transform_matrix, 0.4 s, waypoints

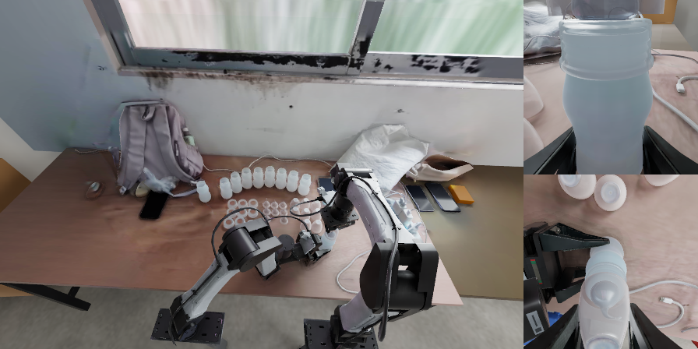R 279 -218 148, -2 0 -100, 33 -94 -1, 38. L 273 -211 35, 34 -94 -8, -94 -34 0, 49. Camera -87 -3 799, 67 4 -74, 6 -100 0
right matrix: 0.943 0.333 -0.024 0.279 0.333 -0.943 0.000 -0.218 -0.023 -0.008 -1.000 0.148; gripper: 0.038
left matrix: 0.023 -0.940 0.341 0.273 -0.075 -0.342 -0.937 -0.211 0.997 -0.004 -0.079 0.035; gripper: 0.049

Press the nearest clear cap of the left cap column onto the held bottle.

right matrix: 0.941 0.339 -0.013 0.279 0.339 -0.941 0.003 -0.218 -0.011 -0.007 -1.000 0.146; gripper: 0.033
left matrix: 0.022 -0.940 0.340 0.273 -0.076 -0.341 -0.937 -0.211 0.997 -0.005 -0.078 0.035; gripper: 0.007
